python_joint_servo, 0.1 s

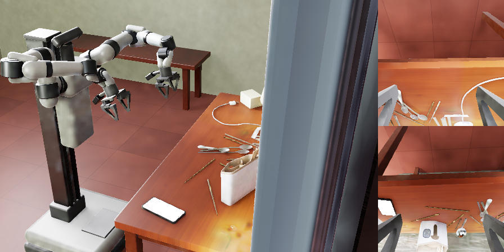R joints -102 74 -82 -136 -27 -29 -63, 367 -104 209, 41 -1 -91, 2 100 0, 90. L joints -30 88 -6 -129 -12 -62 -79, 420 248 168, 21 0 -98, 0 100 0, 89. Torso joints 480. Base. Camera 1361 -1600 1133, -36 80 -49, 91 41 0
right.servo_j([-1.779, 1.294, -1.427, -2.365, -0.468, -0.502, -1.106])
right.gripper.move(0.090)
left.servo_j([-0.522, 1.534, -0.105, -2.255, -0.205, -1.091, -1.378])
left.gripper.move(0.089)
torso.move(0.480)
base.move(0.000, 0.000, 0.000)

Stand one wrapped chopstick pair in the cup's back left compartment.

right.gripper.move(0.089)
base.move(0.010, -0.002, 0.000)
